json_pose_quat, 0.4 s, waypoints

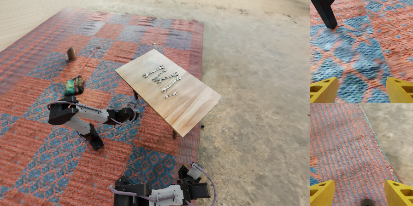R 342 -370 77, 64 19 -75, 23 -97 -5, 56. L 332 173 68, 72 28 -63, 36 -93 0, 56. Camera 148 -276 909, 36 40 -84, 75 -67 0
{"right": {"position": [0.342, -0.370, 0.077], "rotation": [0.066, -0.929, -0.099, -0.350], "gripper": 0.056}, "left": {"position": [0.332, 0.173, 0.068], "rotation": [0.078, -0.888, -0.165, -0.421], "gripper": 0.056}}

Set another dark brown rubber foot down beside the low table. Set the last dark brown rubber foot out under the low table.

{"right": {"position": [0.291, -0.384, 0.079], "rotation": [0.036, -0.936, -0.075, -0.341], "gripper": 0.057}, "left": {"position": [0.273, 0.178, 0.076], "rotation": [0.100, -0.878, -0.213, -0.418]}}
